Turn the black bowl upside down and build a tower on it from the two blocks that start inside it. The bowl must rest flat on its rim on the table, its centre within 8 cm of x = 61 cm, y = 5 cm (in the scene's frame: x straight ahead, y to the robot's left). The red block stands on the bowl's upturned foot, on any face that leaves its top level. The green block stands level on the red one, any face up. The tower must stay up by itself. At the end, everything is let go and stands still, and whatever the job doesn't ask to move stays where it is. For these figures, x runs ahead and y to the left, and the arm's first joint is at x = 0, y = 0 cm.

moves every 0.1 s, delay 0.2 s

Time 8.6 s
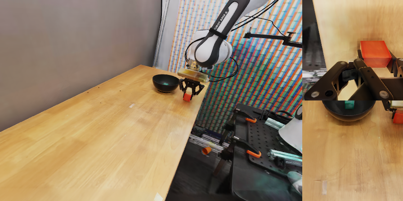C531 R559598429500600500414500552039e605442378

hold
R502501500
R502501500
R502501500
R502501500
R502501500
R502501500
R502501500
R502501500
R502500500499500500521
R502500499499500500521
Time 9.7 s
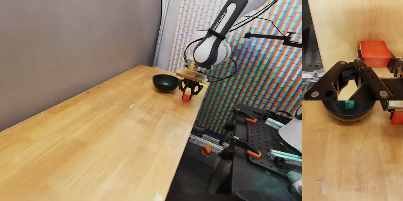C531 R558599429500600500415500553039e604442378

R501494499499500500521
R500488500500499500514
R497471502500498501505
R495455502501497501500
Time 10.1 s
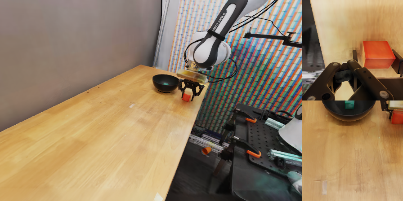C531 R559600429501600499415501553054e604442379

R489441507501490501500
R484432511501483501500
R474437522501472501500
R466445532501463501500
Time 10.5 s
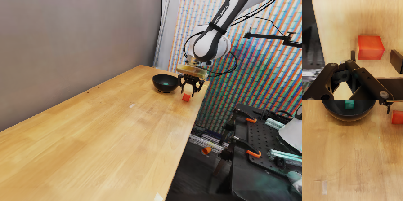C531 R557592431501600499414501550059e607439376

R456460544501457501500
R448472553501453500500
R446484555500455500500
R446492555500458500500
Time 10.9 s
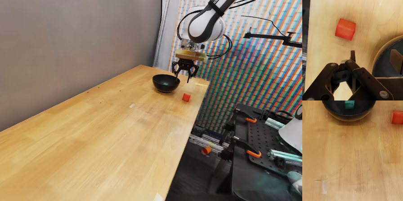C531 R546576439500600499402500518059e610437375

R456498545500467500500
R465499536501474500500
R478499523501483500500
R486496514501490500500
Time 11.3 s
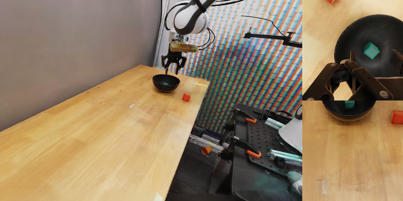C531 R533573453500600499402500481059e605444382

R493493508501494500500
R496491506501495500500
R497491505501496501500
R498491505501496501500
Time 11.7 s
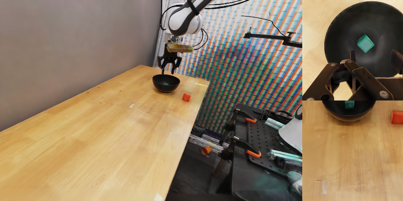C531 R529575456501600499404500473059e602448385

R499493504501497501500
R500494502
R501496500
R501497498
